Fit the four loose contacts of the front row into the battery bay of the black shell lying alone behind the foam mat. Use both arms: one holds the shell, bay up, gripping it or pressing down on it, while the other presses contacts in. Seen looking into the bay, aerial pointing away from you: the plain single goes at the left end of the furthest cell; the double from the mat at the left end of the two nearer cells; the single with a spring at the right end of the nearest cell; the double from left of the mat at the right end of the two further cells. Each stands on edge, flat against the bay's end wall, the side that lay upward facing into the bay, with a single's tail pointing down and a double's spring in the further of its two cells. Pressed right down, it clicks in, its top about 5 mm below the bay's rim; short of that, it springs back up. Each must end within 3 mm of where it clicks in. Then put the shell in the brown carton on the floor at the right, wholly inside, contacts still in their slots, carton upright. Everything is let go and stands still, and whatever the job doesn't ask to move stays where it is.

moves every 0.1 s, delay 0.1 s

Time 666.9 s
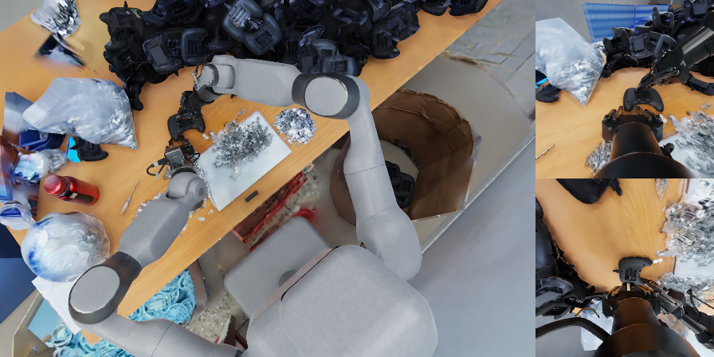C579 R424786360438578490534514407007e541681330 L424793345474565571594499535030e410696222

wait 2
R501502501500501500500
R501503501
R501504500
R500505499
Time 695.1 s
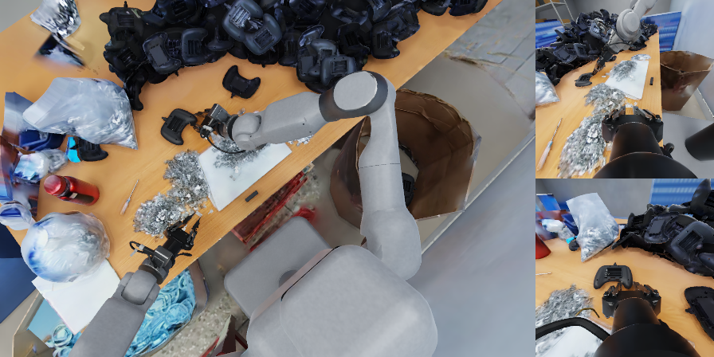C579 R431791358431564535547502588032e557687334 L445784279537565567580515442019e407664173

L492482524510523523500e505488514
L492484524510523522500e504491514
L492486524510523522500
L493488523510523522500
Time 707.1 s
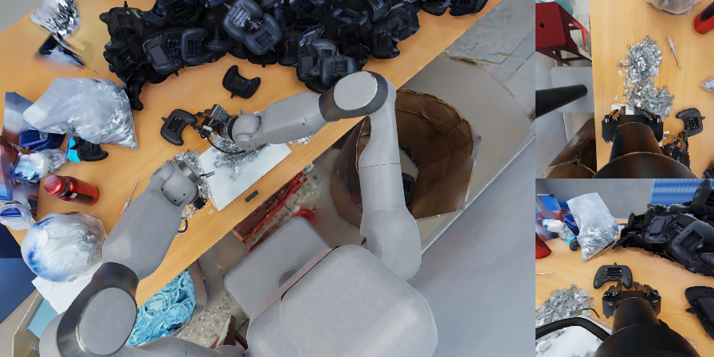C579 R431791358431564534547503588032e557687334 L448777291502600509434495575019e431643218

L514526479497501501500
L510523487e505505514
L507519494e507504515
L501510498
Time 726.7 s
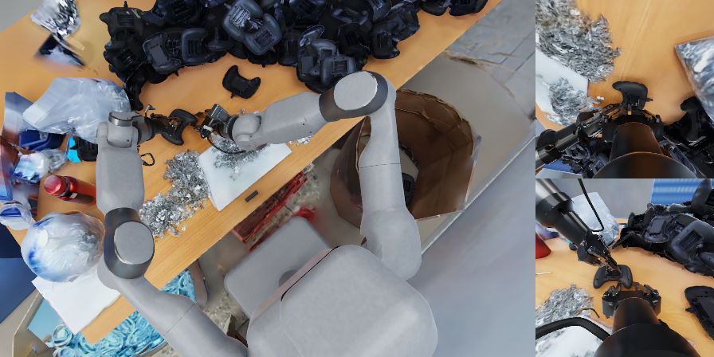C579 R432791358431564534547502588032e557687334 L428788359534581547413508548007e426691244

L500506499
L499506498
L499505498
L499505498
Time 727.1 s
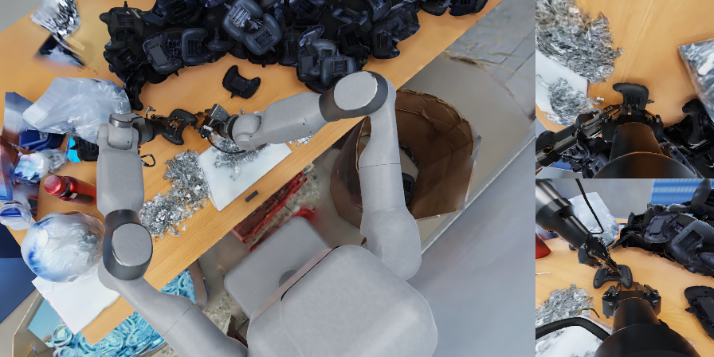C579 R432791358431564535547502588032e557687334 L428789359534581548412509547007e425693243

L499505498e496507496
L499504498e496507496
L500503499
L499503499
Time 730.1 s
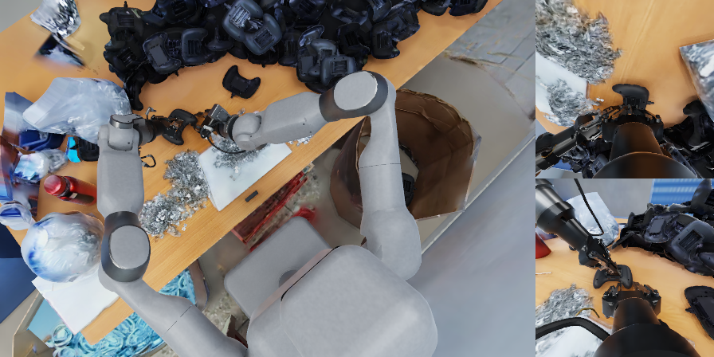C579 R432791358431564534547502588032e557687334 L428790358534581548412509548007e424695242

L499502499e497505497
L499502499e497505497
L500502499
L499502499
L499502499
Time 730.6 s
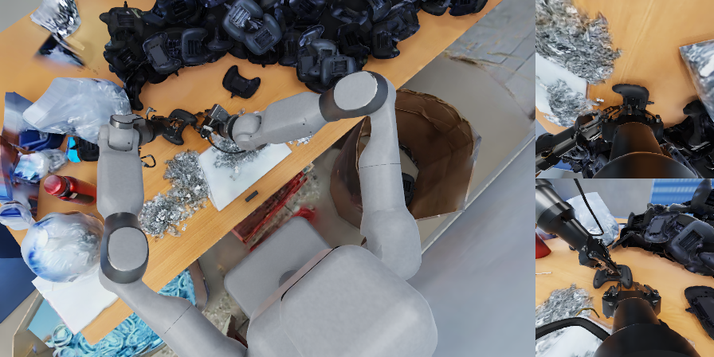C579 R432791358431564534547502588032e557687334 L428790358534581548413509548007e423696241

L499502498
L499502498
L499502499
L499502499
L499502499
L499502499
L499502499
L499502498
L499502498
L499502499
L499502499
L499502499
L499502499
L499502499
L499502499
L499502499
L500502499
L499501499500500500505
L499501499500500500505
L499501498
L499501497
L498499496
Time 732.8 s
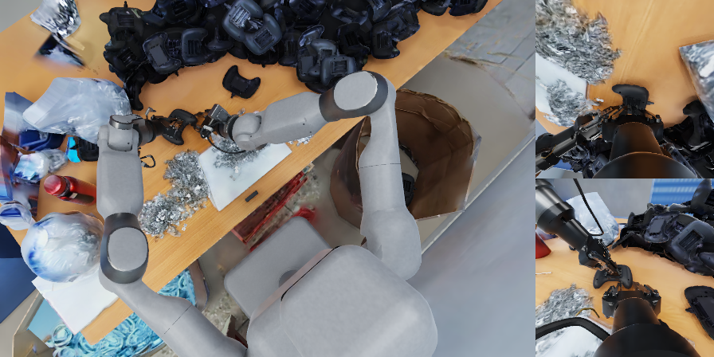C579 R432791358431564534547502588032e557687334 L428790358534581548413509548009e423696241

L497498494
L497494494e492500491
L498491495e492499491
L502486500
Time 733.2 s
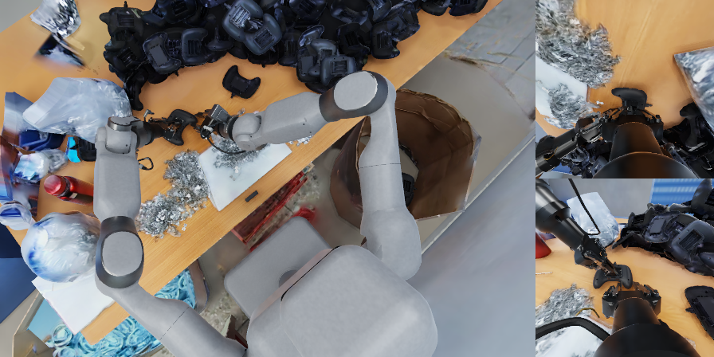C579 R432791358431564534547503588032e557687334 L426790356533582547412508547011e421695239

L504485501
L503488502
L502492502
L503495502
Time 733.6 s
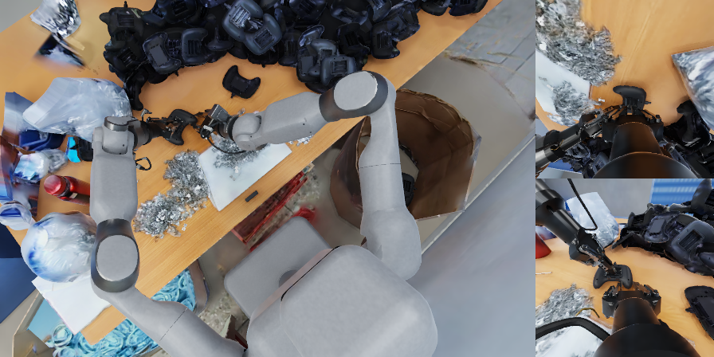C579 R432791358431564534547502588032e557687334 L426787355533581547412509547011e420694238

L503495502
L502496502
L502497502
L502497502
L502497501
L502497501
L502497502
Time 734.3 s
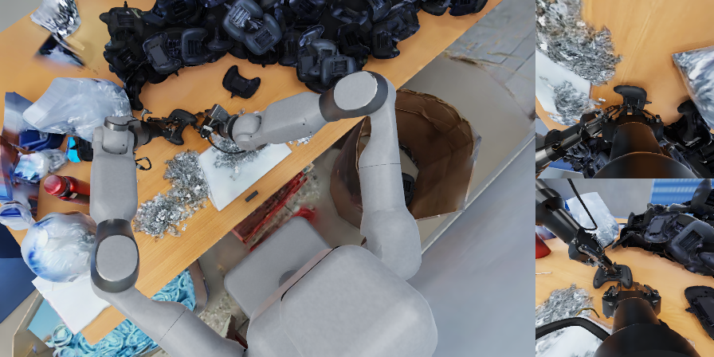C579 R432791358431564535547502588032e557687334 L426787355534581547412509547011e420694237

L501496502
L501496502
L501496502
L501497502
L501497502
L501497502
L501497502
L501498501
L501498501
L501498501
L501498501
L501498501
L501498501
L501498501
L501498501
L501498501
hold
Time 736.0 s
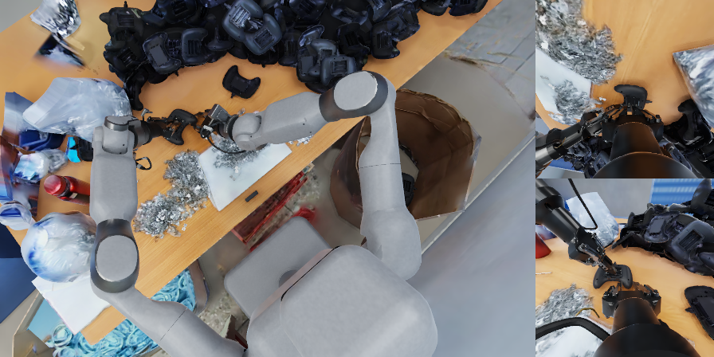C579 R432791358431564535547502588032e558687334 L427786356534581547413509548011e420694237

hold
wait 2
R500489500 L499492499
R501479500 L499483497
R508463503 L497471487
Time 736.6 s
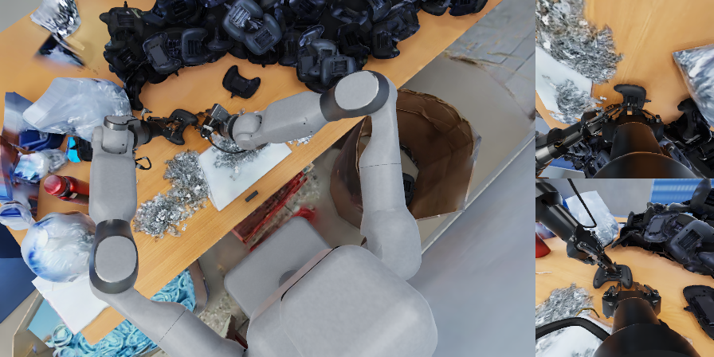C579 R433790358432565534547502588032e560685334 L427784355534581548412509548011e419692236

R516452504 L497464477
R534450509500498501490e559485495 L495463465
R549454510e574492490 L497464456
R558458513 L497469449
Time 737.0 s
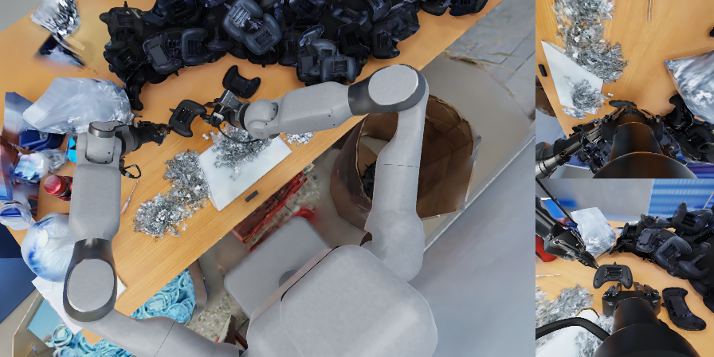C579 R445774362433566533546502589032e577679331 L424770345534581548412509547011e413681224

R559463507500498501490 L496472448
R563469507500499500490 L495476446e494468451
R564471508500501500490e574526465 L495478446e498469451
R565474505499503500490e569539460 L494481448
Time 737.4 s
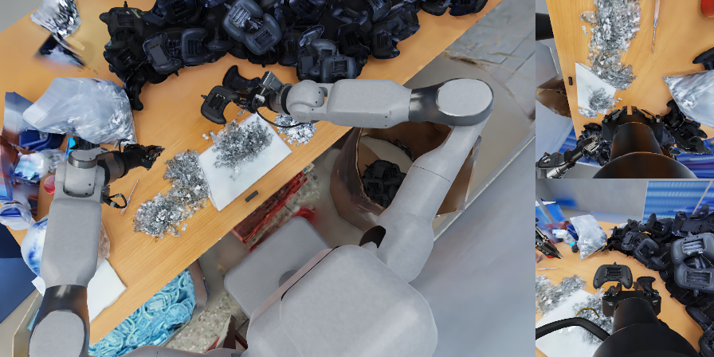C579 R474762366434567532545502589032e609682320 L422758323534581548412509547011e408670202

R565475504499505500490 L494484450
R564477501500506500490 L496488458
R565480500500508500490 L497490466
R570488497499509497490 L499494475e505488480
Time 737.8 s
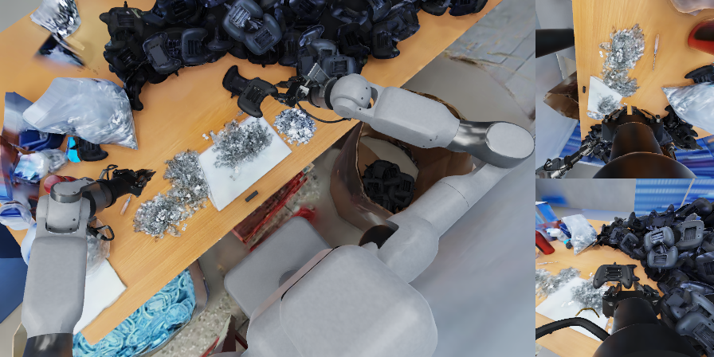C579 R499756368437569536551503586032e632698304 L419752307534581548412509547011e407664185

R584491494498510495490e536457438 L499496482e506488486
R602493493498513493490e536444424 L499499490
R603495491498514491490e527437422 L500500496
R585502488498512492490e512445436
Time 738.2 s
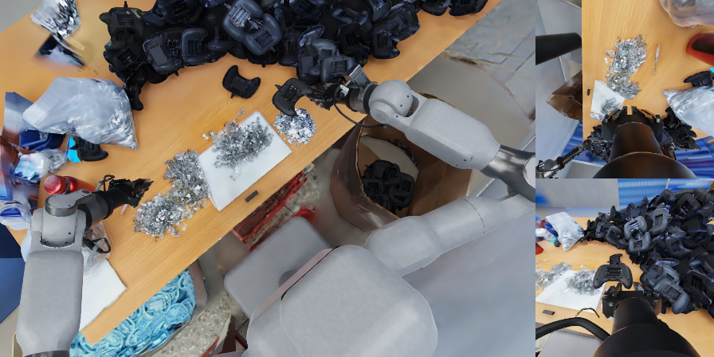C579 R532754367446573542565504576032e645688279 L418750299534581548412509547011e408661179

R569509484497510496490
R568513484496510496490
R567516484496509496490e488453462 Le503494503
R566520483496509496490e481448472 Le503493503
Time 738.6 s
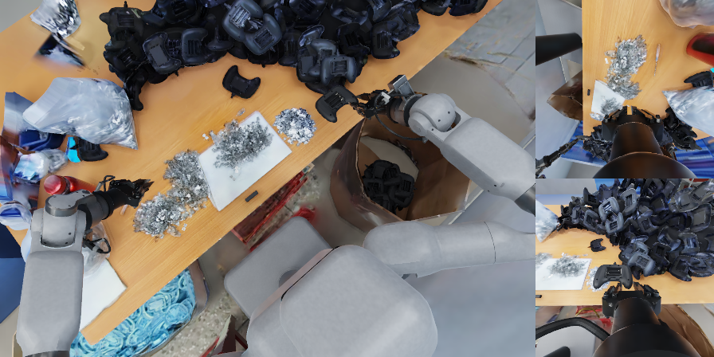C579 R560758361458579545575503566032e648672258 L419750299534581548412509547011e408661179

R569525481494509494490
R565529480494508495490
R564530482495508496490e488478495
R561535480494509496490e489482504
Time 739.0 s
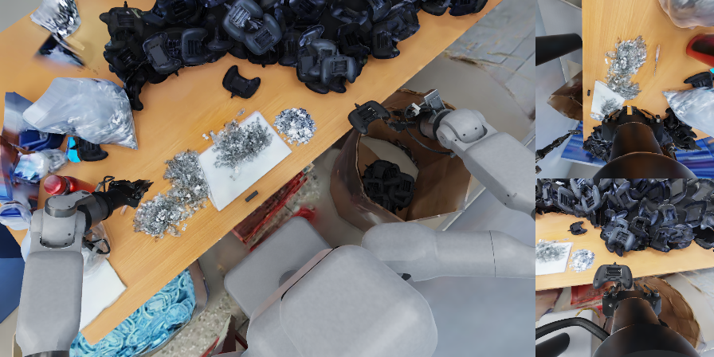C579 R587768354468584543583503556032e642657247 L418750299534581548412509547011e409659179

R561539479494509496490
R555543480495508497490
R552547481495508497490
R545553482496508498490 Le503495503
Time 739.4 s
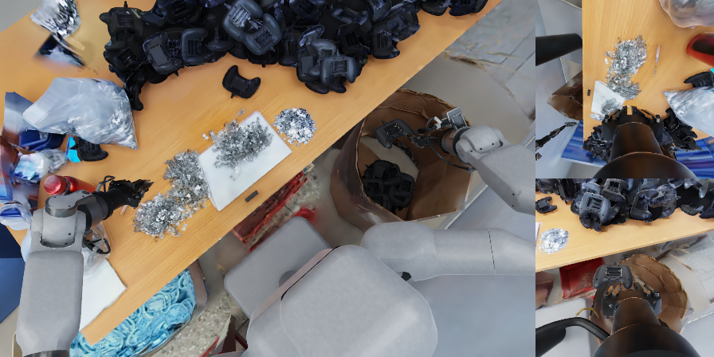C579 R613785345478589539590503544032e640653250 L418750299534581548412509547011e409659179

R541557484497509498490 Le503494503
R533562485498509499490e509527534
R527564487499510499490e507532539
R520568488499509499490
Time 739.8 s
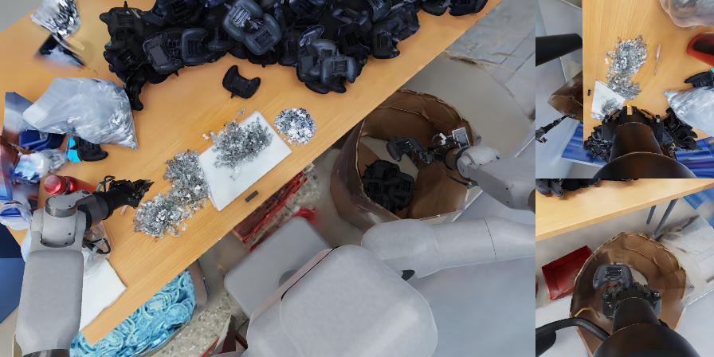C579 R632813336486592537595502530032e644664263 L419750299534581548412509548011e410658180

R515570491500508500490
R510571494501507500490
R509571495501506500490
R506572497500504500490e448567599
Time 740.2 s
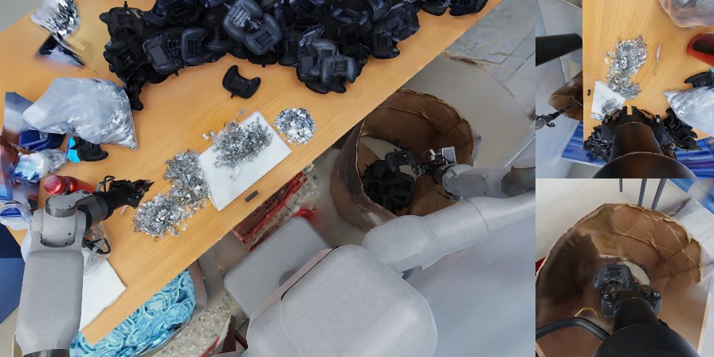C579 R638843332491592538599503517032e642685284 L419750299534581548412509548011e410658180

R506571499e414587607
R505576495499498498490e424598566
R508580493499497497490e450598520
R503571493499497499490
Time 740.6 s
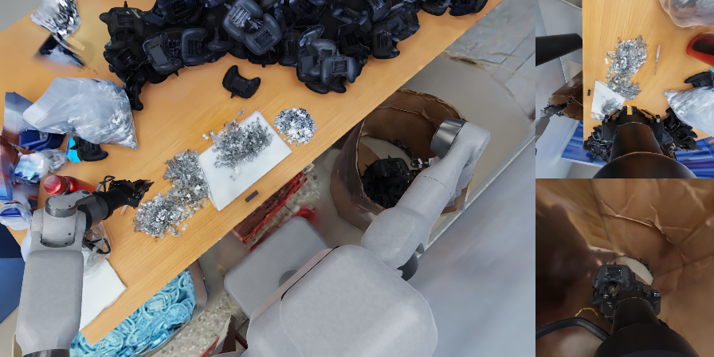C579 R639873331492592538599503512031e619716313 L419750299534581548412509548011e410658180

R506557500500498499490
R504546503e500544474
R498539505e505535471
R502526507
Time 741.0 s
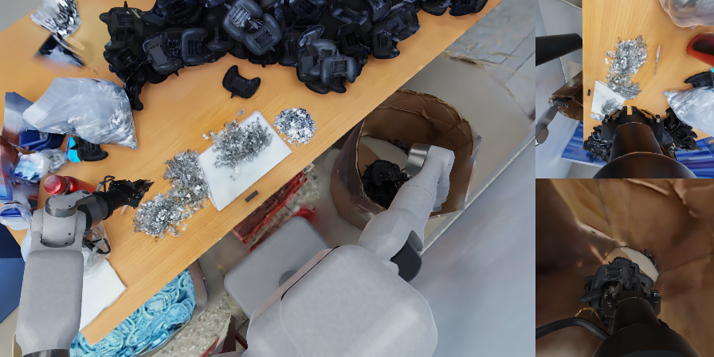C579 R639895327492593535599503515031e613740308 L419750299534581548412509548011e410658180

R500519505
R499509505 Le502496503
R498502504e505501495 Le502496503
R497500504e505498497
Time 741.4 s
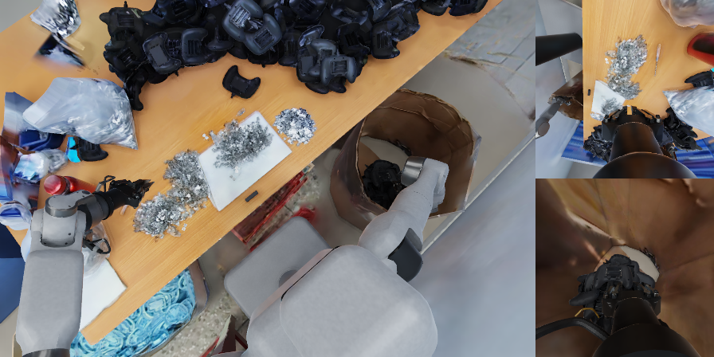C579 R641903328493593536599502515031e612749301 L419750299534581548413509548011e410657180

R498499504
R498500503
R498500503
R497500502
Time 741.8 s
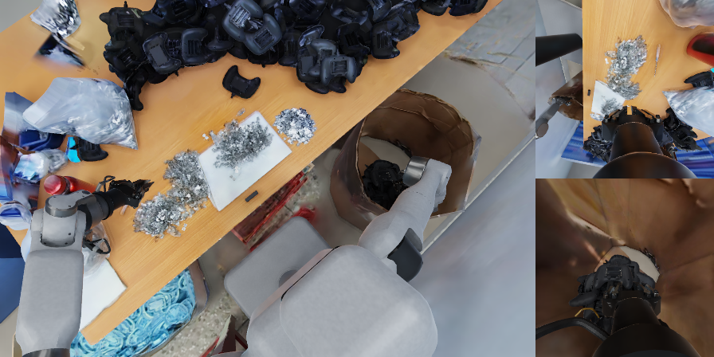C579 R641903329493593536599502515031e614748300 L419750299534581548412509548011e410657181

R497500502
R497500502
R497500502
R497500502
R497500502
R497500502
R498500502
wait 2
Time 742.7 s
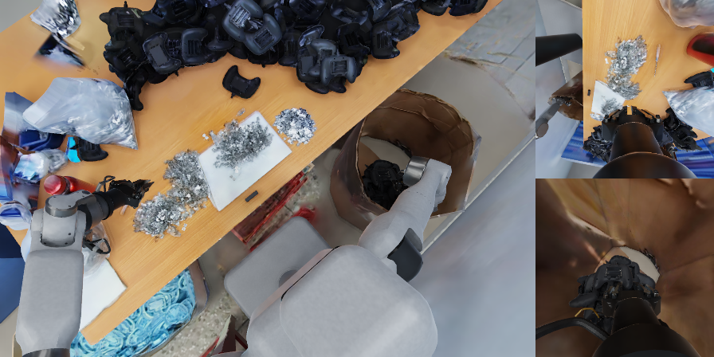C579 R641903329493593537599502515031e614749300 L419750299534581548412509548011e410657181

hold
R499503500
R499506500
R499506500
R499506500e506504490
R500507501e507504488
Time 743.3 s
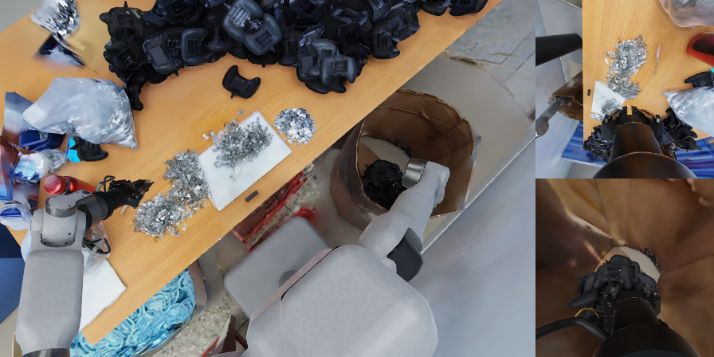C579 R640905329492593537599502515031e613750299 L419750299534581548412509548011e410657181

R502505501
R502505502
R500507500
R500506500
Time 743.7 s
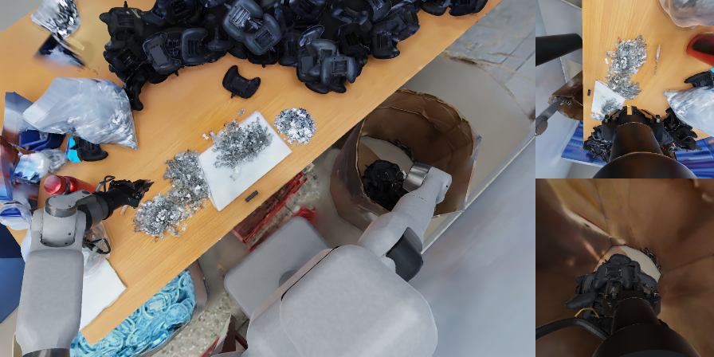C579 R640907329493593537599502515031e615752295 L419750299534581548412509548011e410657181

R500506501
R500507500e502507489
R499506499e503506489
R500506498
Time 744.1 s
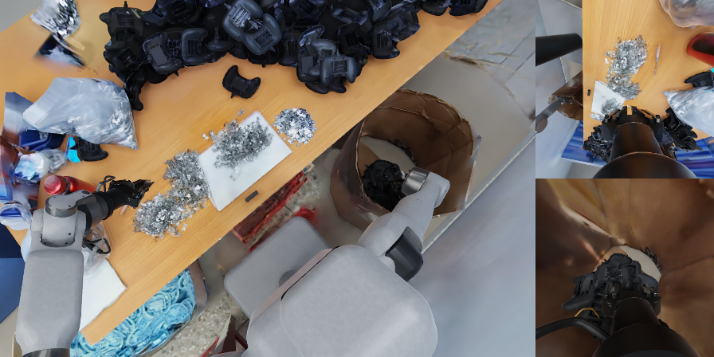C579 R640909330492592537599502515031e614755292 L419750299534581548412509548011e410657181

R500508498
R499507498
R500507499
R500508499
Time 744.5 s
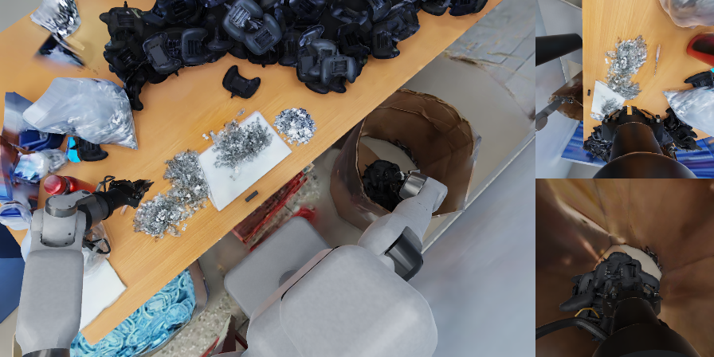C579 R641912330493593537599502515031e614758289 L419750299534581548412509548011e410657181

R499507498
R499506499
R499507499
R500500500
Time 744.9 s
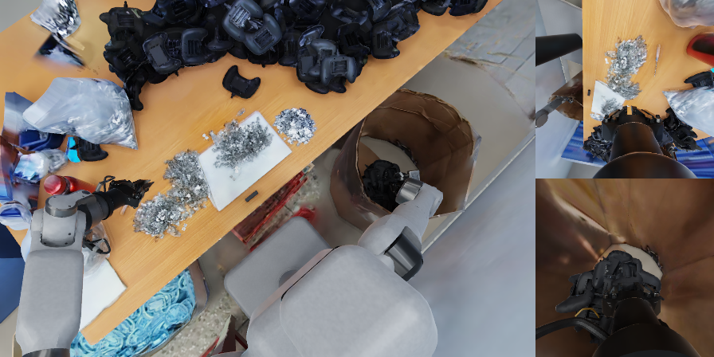C579 R641914330493593537599502515031e612762286 L419750299534581548412509548011e410657181

R500500500
hold
R498502500
hold
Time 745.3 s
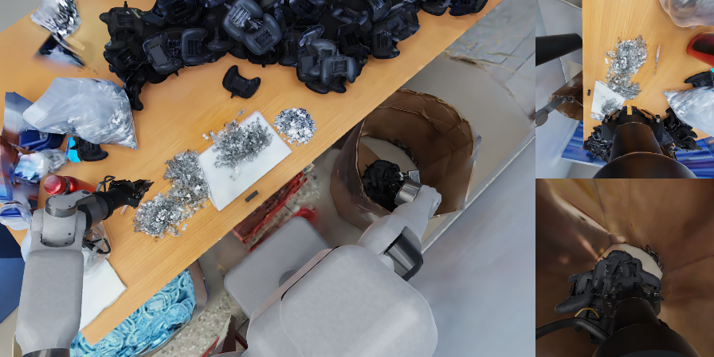C579 R641915330493593537599502515030e611763285 L419750299534581548412509548011e410657181

hold
hold
R500503499
R500505499
R500504499500500500523
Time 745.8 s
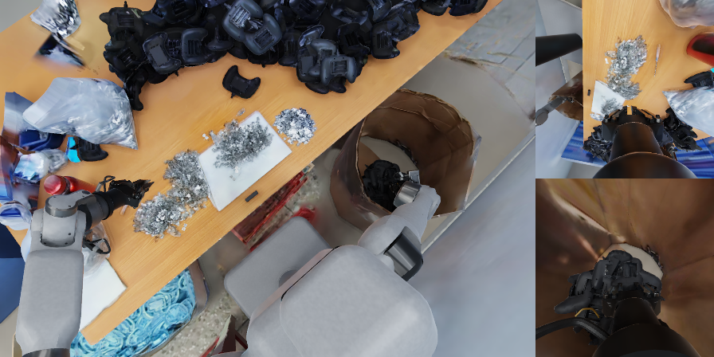C579 R641915330493593537599502515030e611764283 L419750299534581548412509548011e410657181

R500501499500500500523
R500500501500500500516
hold
hold
